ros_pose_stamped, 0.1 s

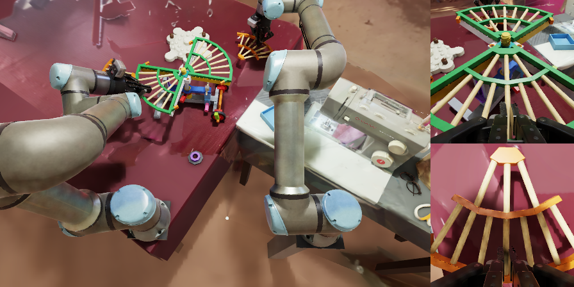R 840 -126 72, -2 2 -100, 71 71 0, 8. L 443 330 193, 42 -61 -67, -84 -55 -3, 8. Camera -198 44 975, 47 3 -88, 3 -100 -1
right_pose: {position: {x: 0.8401, y: -0.1257, z: 0.0717}, orientation: {x: -0.382, y: -0.924, z: -0.006, w: 0.014}}
right_gripper: {position: 0.0081}
left_pose: {position: {x: 0.4429, y: 0.3296, z: 0.1933}, orientation: {x: 0.802, y: -0.441, z: 0.360, w: 0.182}}
left_gripper: {position: 0.0078}

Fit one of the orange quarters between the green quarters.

right_pose: {position: {x: 0.8339, y: -0.1262, z: 0.0842}, orientation: {x: -0.409, y: -0.912, z: -0.006, w: 0.013}}
right_gripper: {position: 0.0004}
left_pose: {position: {x: 0.4429, y: 0.3296, z: 0.1934}, orientation: {x: 0.801, y: -0.441, z: 0.361, w: 0.182}}
left_gripper: {position: 0.0004}
